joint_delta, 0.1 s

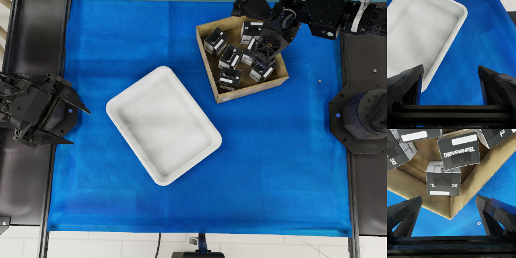R joints -27 0 21 0 70 10, 149 -169 130, 0 -2 -100, 80 -60 1, 70. L joints -21 -64 57 -4 53 4, -81 283 225, -28 -64 -72, -91 40 0, 70. Camera -199 18 877, 18 1 -98, 3 -100 -1

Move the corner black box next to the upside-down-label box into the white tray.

R493493503500500495500
